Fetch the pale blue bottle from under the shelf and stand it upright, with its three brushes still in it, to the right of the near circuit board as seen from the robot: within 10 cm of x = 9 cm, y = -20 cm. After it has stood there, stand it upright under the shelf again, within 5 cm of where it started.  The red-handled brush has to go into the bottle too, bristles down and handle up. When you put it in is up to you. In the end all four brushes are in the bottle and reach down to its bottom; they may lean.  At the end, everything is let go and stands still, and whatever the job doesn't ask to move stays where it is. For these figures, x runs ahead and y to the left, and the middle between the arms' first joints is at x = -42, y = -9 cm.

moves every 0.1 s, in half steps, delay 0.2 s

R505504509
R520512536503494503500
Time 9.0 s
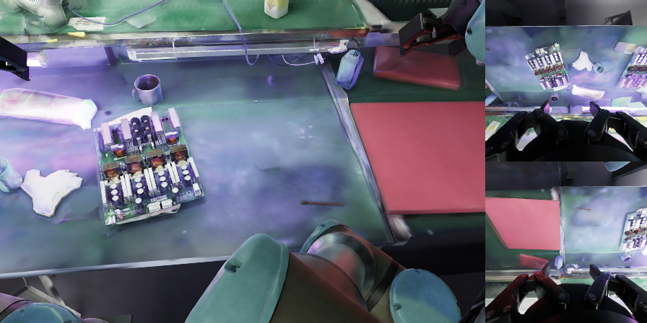C553 R587594382496587549400499494088 L404594363497587550400501493088

R540530574505488503500
R561550608510482505500
R576572632511480507500
R588594649515476508500
R593618655518474508500
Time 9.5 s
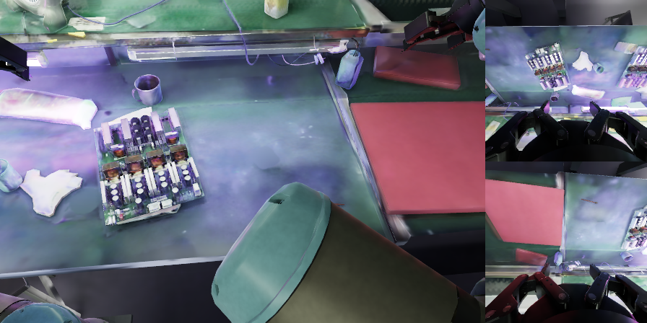C553 R595600396490585552401497486088 L404594363497587550400501493088

R590638649521472509500
R584656636522472507500
R574666618522474507500
R562670597524476506500
R548664578524480506500
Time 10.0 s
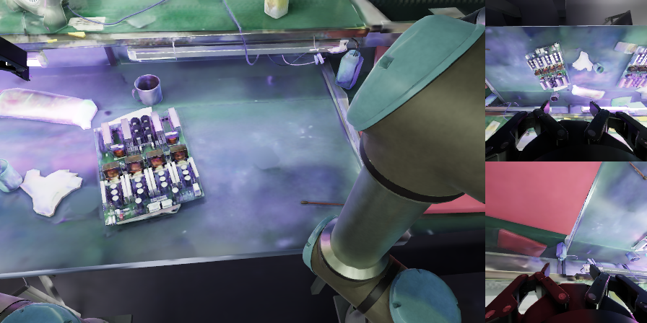C553 R615629429473575561407495464088 L404594363497587550400501493088

R535650557522482505500
R522628539520486504500
R514598522514488504500
R506562510507494502500
R503526503
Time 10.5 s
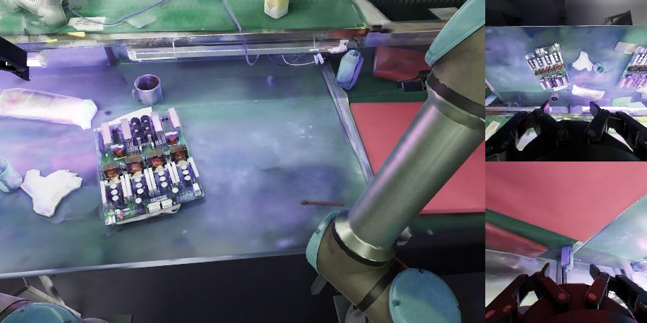C553 R624663444461562568413499450088 L404594363497587550400501493088

R501506502
hold
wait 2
R494508521501496502500
R477526572504488502500
R450550635505476503500
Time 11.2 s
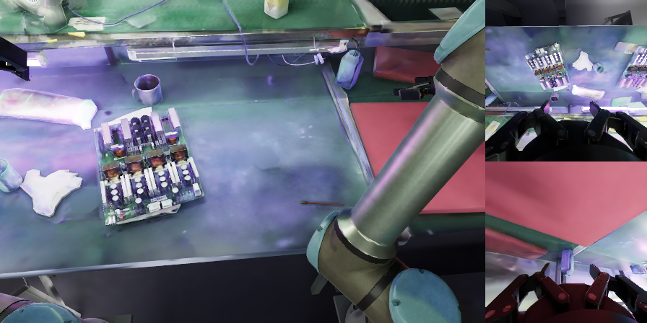C553 R624668445459561568414500449088 L404594363497587550400501493088

R420574668507470505500
R407580659507472505500
R423566607504480505500
R460532552501490502500
R490508513
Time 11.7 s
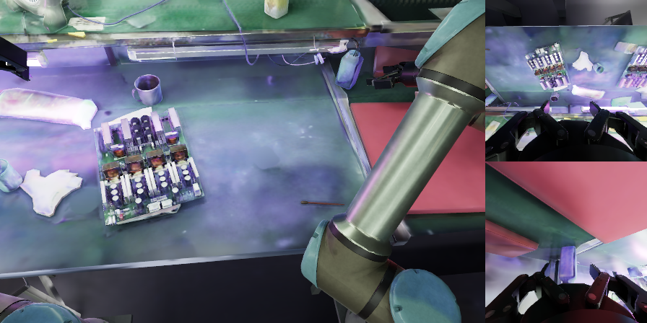C553 R610682474446556562425500434088 L404594363497587550400501493088

hold
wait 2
R492502509500498500500
R483504517500494500500
R475508524500490500500
R477506522500490500500
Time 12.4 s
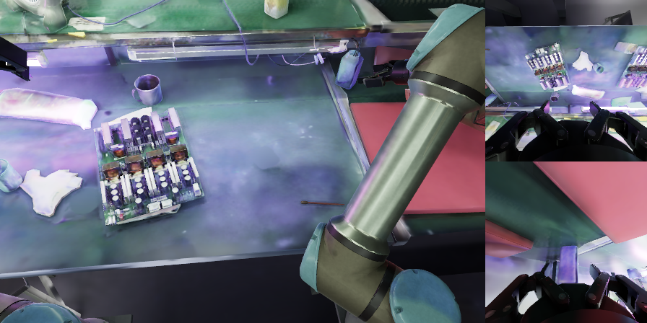C553 R607684479443556560427500432088 L404594363497587550400501493088

R480506520500492500500
R482506518
R482506518
R482506518
R483506517
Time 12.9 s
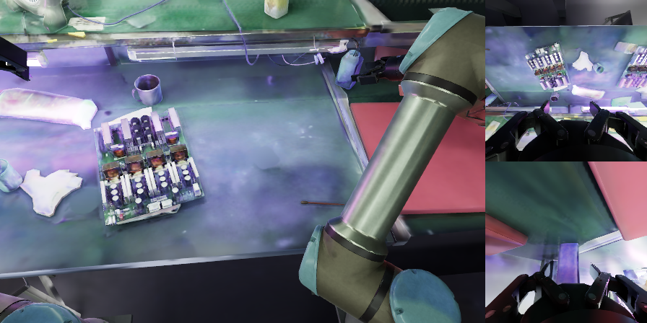C553 R602685484440556557431500427088 L404594363497587550400501493088

R485506513
R486504512
R488504510
R489504512
R491504511
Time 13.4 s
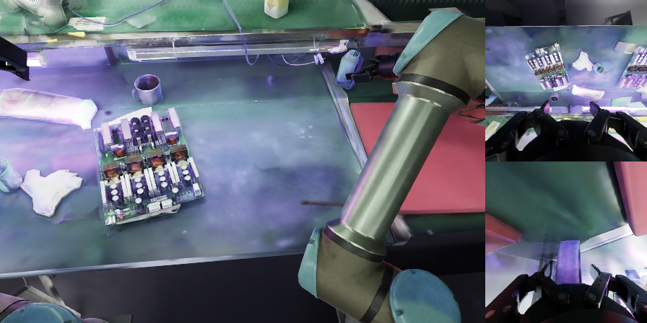C553 R599686487440556557431500427088 L404594363497587550400501493088

R491502511
R494502505
R497502503500500500460
R500502500500500500460
R500502500500500500460
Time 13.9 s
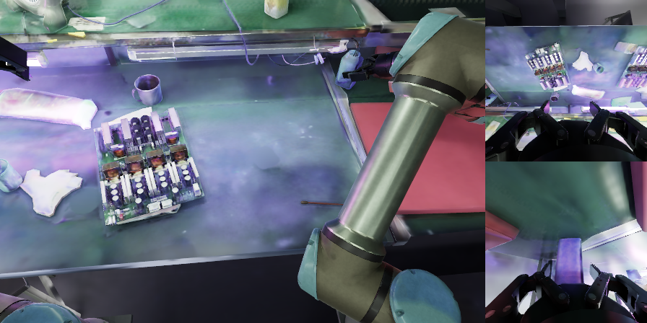C553 R597687489440556557431500427087 L404594363497587550400501493088

R500502500500500500460
R500502500500500500460
R500502500500500500460
R500500500500500500460
hold
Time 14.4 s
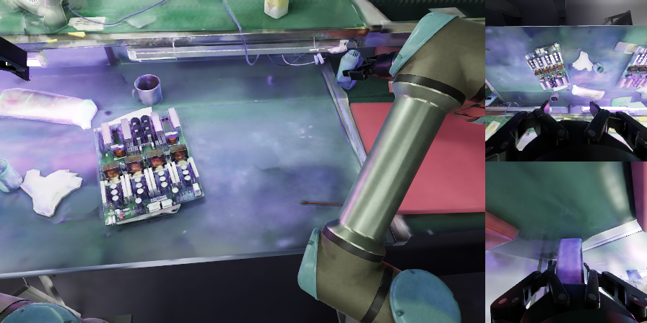C553 R597687489440556557431500427058 L404594363497587550400501493088

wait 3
R500488500
R500476500
R500466500
R500472500502500499460
R500484500502500499460
R500494500500500500460
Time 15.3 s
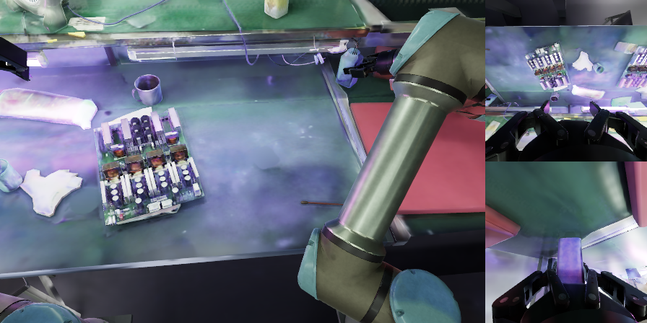C553 R597684489440556557431499427054 L404594363497587550400501493088

R500494500
R500494500
R500494503
R500496500
hold
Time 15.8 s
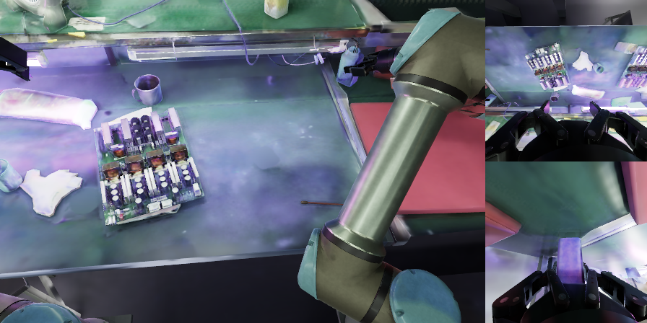C553 R597683489440556557431499427054 L404594363497587550400501493088

hold
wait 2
R504496489
R514486454
R524470408
R528460366
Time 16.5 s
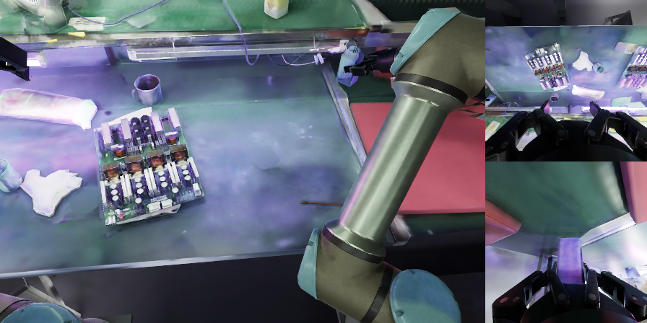C553 R597682488440556557431500427054 L404594363497587550400501493088

R520458341
R508462330
R494470339
R486480367
R487490414
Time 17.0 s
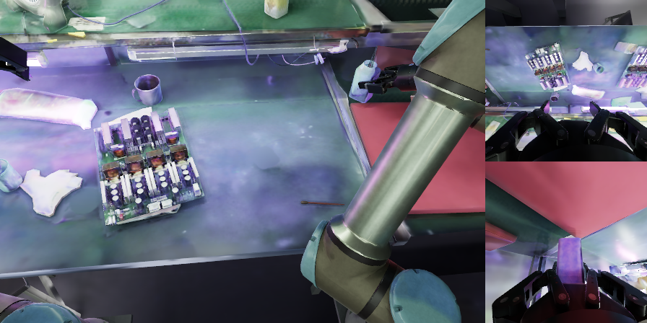C553 R600674456440556557431499427054 L404594363497587550400501493088

R493496461
R499498490
hold
hold
hold
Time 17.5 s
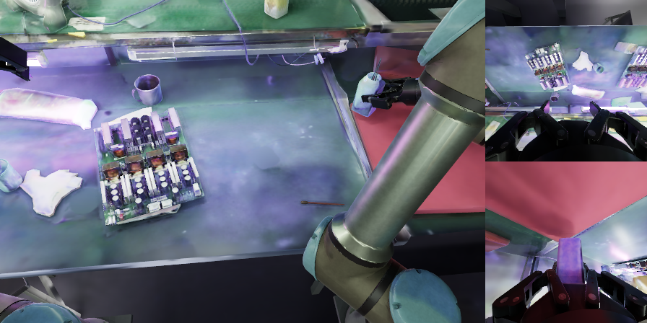C553 R598672441440556557431500427054 L404594363497587550400501493088

hold
R493504501
R470510499
R435518495499498498490
R400528488499494498490
R374534479497494497490
R356534470499494498490
R343534458497494500490
R338530446499494498490
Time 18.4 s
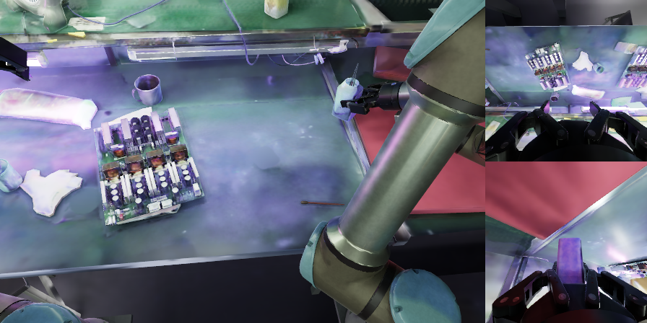C553 R580676439439557555433500426054 L404594363497587550400501493088

R339524435499494498490
R347518426500494500490
R360510422500494503490
R377506424
R400502433501498502490
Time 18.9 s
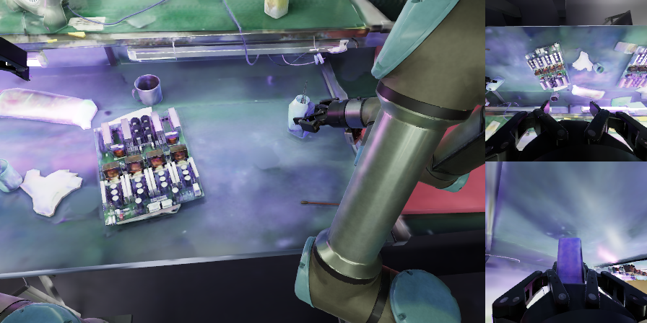C553 R544681425437558552437500423054 L404594363497587550400501493088

R426500445501498502490
R455502465
R479502484
R495502497
hold
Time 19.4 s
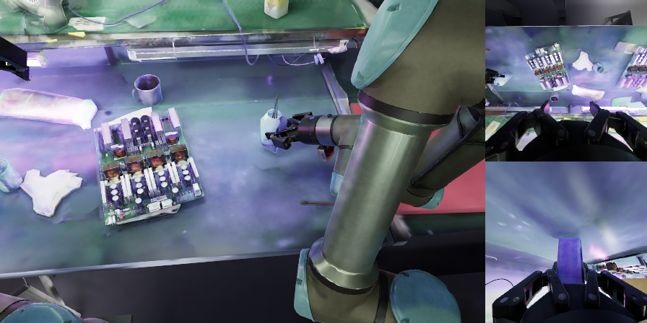C553 R526681413435556551438500421054 L404594363497587550400501493088

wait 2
R499506498
R499510498
R499512498
R500510500
R500510500
R500508500
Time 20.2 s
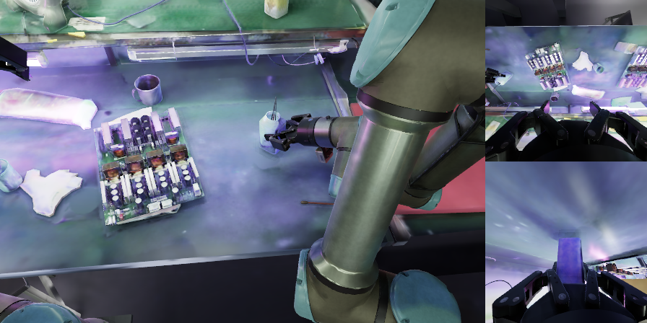C553 R526683412435556551438500421054 L404594363497587550400501493088

R500508500
R500506500
R500508500
R500506500
R500506500
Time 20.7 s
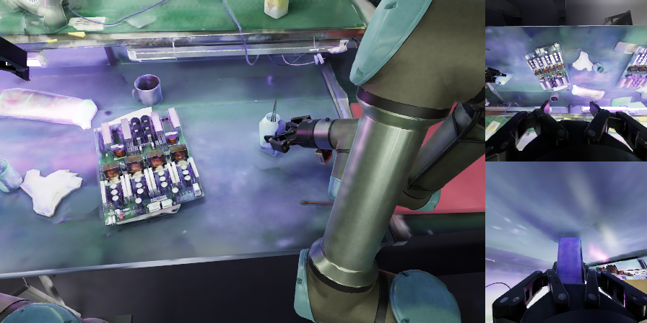C553 R526684412435556551438500421054 L404594363497587550400501493088

R500506500
R500508500
R500508500
R500506500
R500506500
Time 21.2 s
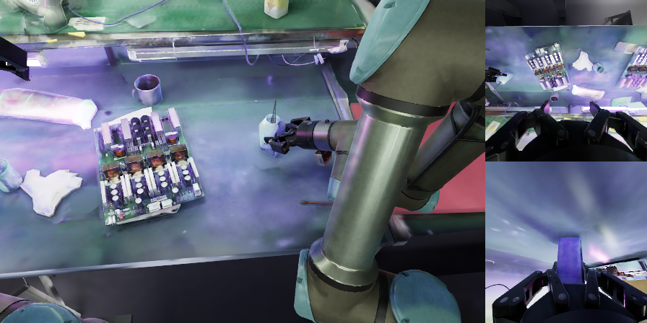C553 R525686412435556551438500421054 L404594363497587550400501493088

R500508500
R500506500
R500506500498500501534
R500506500498500501534
R500506500498500501534
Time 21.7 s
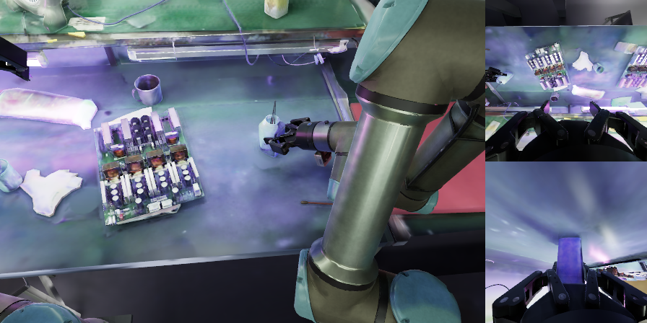C553 R525686412435556551438501421054 L404594363497587550400501493088

R501502502500500500525
R501500502500500500512
hold
hold
hold
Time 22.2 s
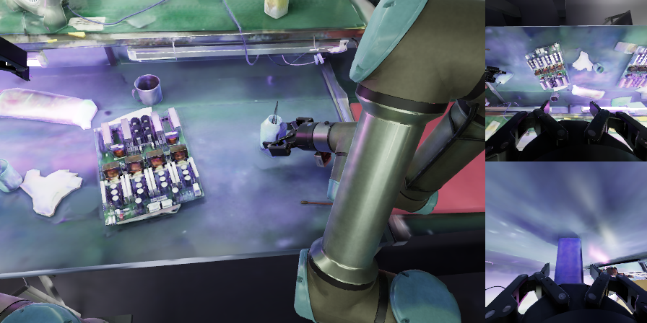C553 R525687412435556551438500421088 L404594363497587550400501493088

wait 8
R510494494496504501500
R533482477485516505500
R559468455474530509500
R569466436466538513500
R561474432466538513500
R540486448477528510500
R518494474488514505500
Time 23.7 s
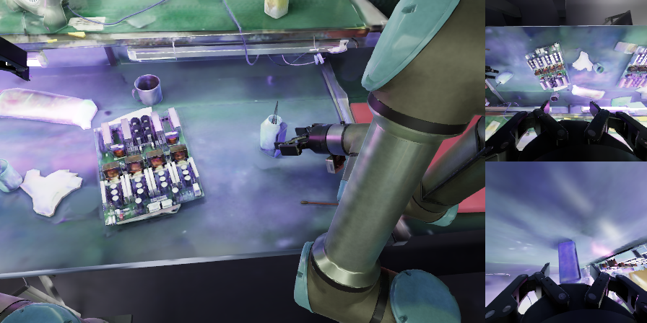C553 R535682404440561553426483435088 L404594363497587550400501493088

R505500493
hold
hold
hold
R502500499497502500500
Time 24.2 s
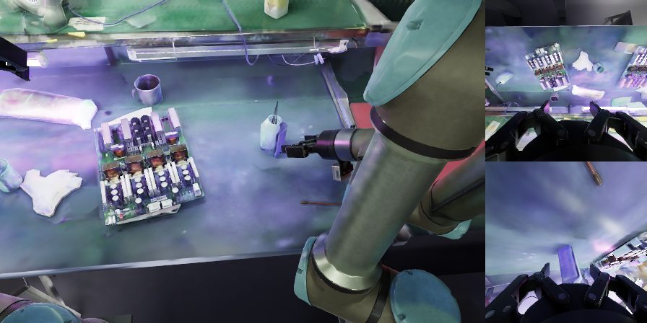C553 R539681399443563553421476444088 L404594363497587550400501493088

R509504498493506504500
R519510497484514506500
R529516497475522511500
R535518494468530514500
R542522491460538518500
R547524484454544521500
R553526479449548523500
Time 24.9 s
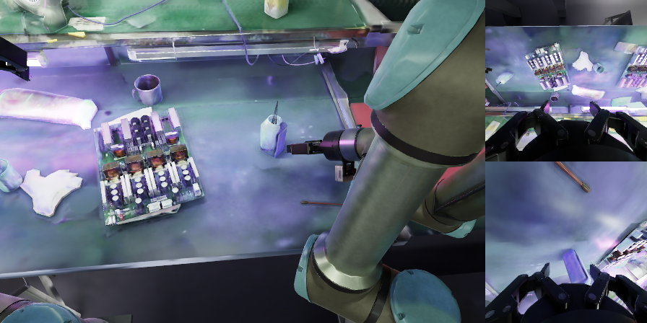C553 R544684398446568550416461462088 L404594363497587550400501493088

R555526472444552524500
R555526466441556524500
R553524457440560522500
R551522451440562522500
R547518447440564522500
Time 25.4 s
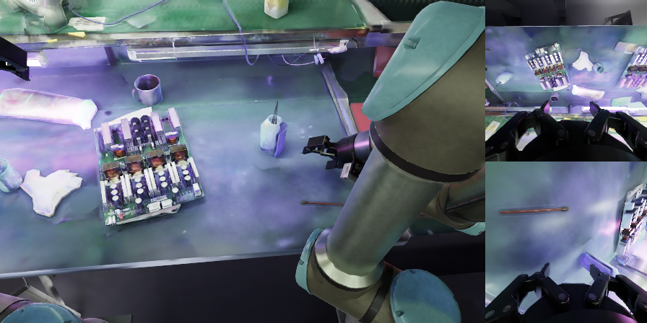C553 R556690392451578539421441518088 L404594363497587550400501493088

R543514442439564521500
R537510439440562519500
R533506437441560517500
R529502438445558516500
R523498441448554513500
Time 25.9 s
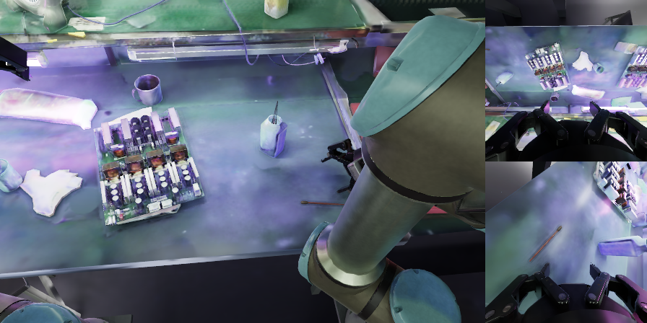C553 R566694379453585523455454577088 L404594363497587550400501493088

R517494443454548511500
R513494447457542508500
R511492454464536507500
R507494462470530505500
R505494472479522503500
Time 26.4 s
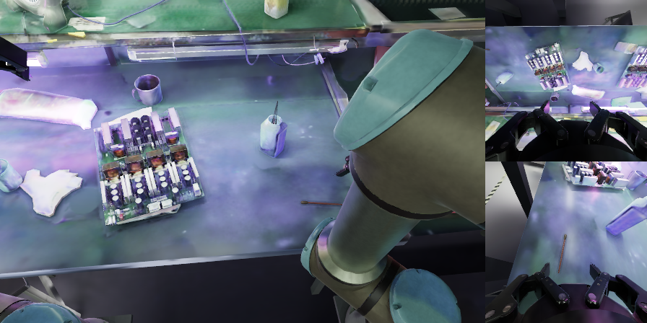C553 R570693366451587508494487599088 L404594363497587550400501493088

R503496482486512502500
R502498493496506501500
hold
hold
hold
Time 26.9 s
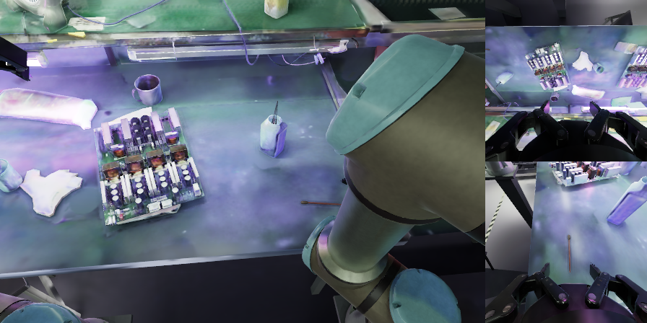C553 R571692361450587503507500600088 L404594363497587550400501493088

hold
R500510500500500500461
R498518501500498500461
R498524501500498500463
R498522501500498500479
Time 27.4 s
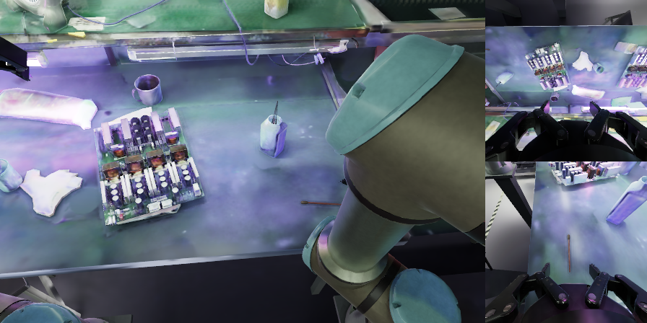C553 R571693361450587504507500600078 L404594363497587550400501493088

R500522500498498501495
R500520500
R500518500
R500512503
R497508500500500500460
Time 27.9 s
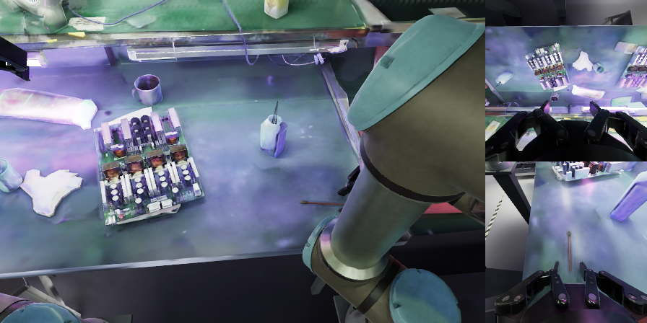C553 R572698362450586503506500600049 L404594363497587550400501493088

R497504500500500500460
R499502498500500500460
R500500500500500500470
R500500500500500500486
R500500500500500500494
